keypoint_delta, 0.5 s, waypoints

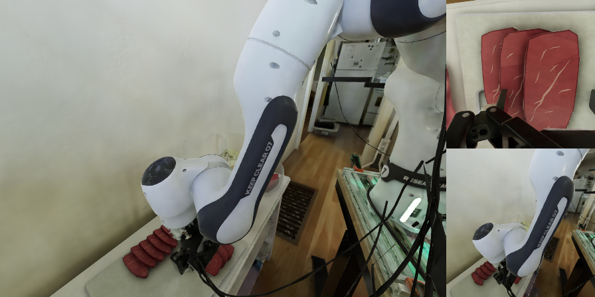R -55 497 354, 17 96 22, -58 28 -76, 88. Camera 523, 0 41 91, 100 -1 0

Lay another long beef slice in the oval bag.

R499501499503498504497501498
